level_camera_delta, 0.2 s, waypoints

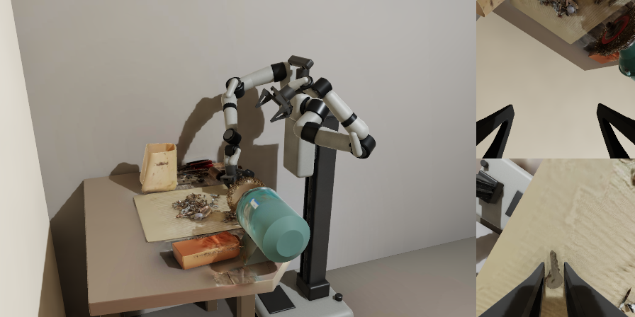R -9 788 1709, 18 98 -12, -60 2 -80, 21. L 104 387 1574, -75 61 -26, 59 44 -68, 89. Camera 806, 0 34 94, 100 0 0

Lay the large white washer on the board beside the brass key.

R499461498498499501501 L500500500
